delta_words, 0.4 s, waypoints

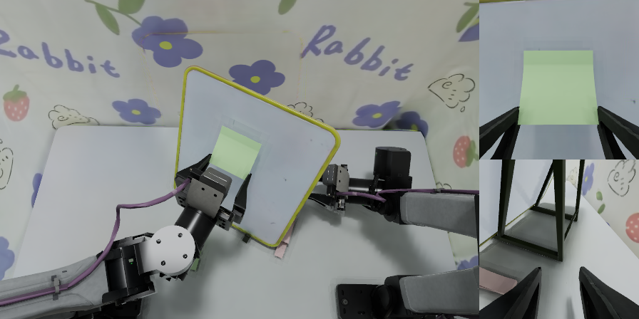R 149 643 194, -93 31 20, 18 -10 98, 37. L -27 481 175, 45 12 88, 89 4 -46, 75. Camera 710, -1 93 38, 100 1 0

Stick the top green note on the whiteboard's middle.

R right 0 tipaway 0 close 1 L right 10 up 16 away 6 tipaway 3 cw 2 tipright 3 close 1
